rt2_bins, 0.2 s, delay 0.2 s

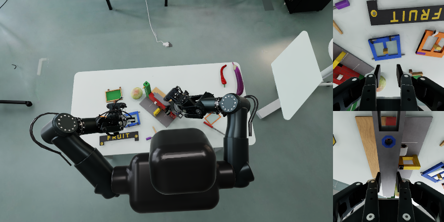R 410 -15 122, 38 35 -86, -70 71 -2, 32. L 325 239 153, 33 0 -95, 0 100 1, 32. Camera 9 17 1214, 31 -1 -95, -7 -100 -1

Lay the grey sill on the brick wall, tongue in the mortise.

0 129 133 127 128 128 128 255 128 128 128 128 128 128 161
